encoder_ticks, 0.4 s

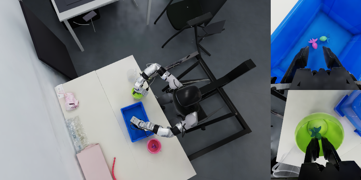R joints -81 -79 94 5 0 -15 56, 249 -244 87, -3 1 -100, 79 61 -1, 15. L joints -76 21 -62 38 -52 50 -17, 360 -10 59, 30 -42 -86, -81 -59 1, 36. Camera 412 123 1427, -11 -28 -95, -94 35 0
1128,1151,3114,2106,2043,1876,2683,15,1181,2292,1341,2482,1457,2611,1856,36

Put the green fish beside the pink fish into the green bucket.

1190,1225,3136,2188,2005,1881,2597,30,1175,2170,1302,2741,1522,2471,1767,31
